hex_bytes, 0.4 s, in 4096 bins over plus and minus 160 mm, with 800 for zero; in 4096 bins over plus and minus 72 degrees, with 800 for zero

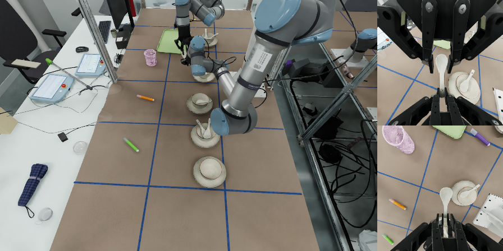R -19 771 1133, 6 98 -20, 96 0 29, 34. L 1 830 1090, -16 83 54, 95 -1 30, 16. Camera 1016, 0 82 57, 100 0 0

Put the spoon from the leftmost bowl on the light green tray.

80B8348F37D68238079C5800800800800800800FFF
